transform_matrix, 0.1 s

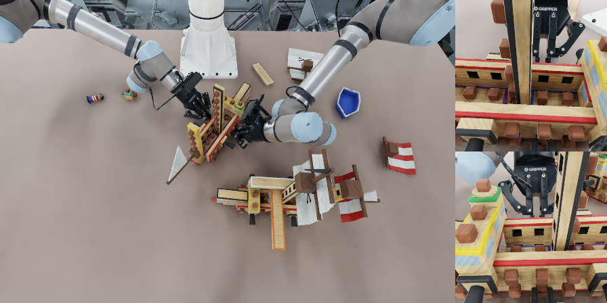R 349 -4 22, 46 64 -62, 81 -59 -1, 13. L 417 92 24, -38 -55 -75, -84 54 3, 13. Camera 803 7 704, -42 7 -91, 6 100 5
right matrix: 0.374 0.807 0.457 0.349 0.498 -0.590 0.636 -0.004 0.783 -0.010 -0.622 0.022; gripper: 0.013
left matrix: -0.382 -0.843 -0.379 0.417 -0.641 0.537 -0.548 0.092 0.666 0.033 -0.746 0.024; gripper: 0.013

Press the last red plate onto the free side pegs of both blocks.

right matrix: 0.374 0.807 0.456 0.349 0.498 -0.590 0.636 -0.004 0.782 -0.010 -0.623 0.022; gripper: 0.000
left matrix: -0.383 -0.843 -0.379 0.415 -0.639 0.537 -0.550 0.089 0.667 0.032 -0.744 0.024; gripper: 0.000
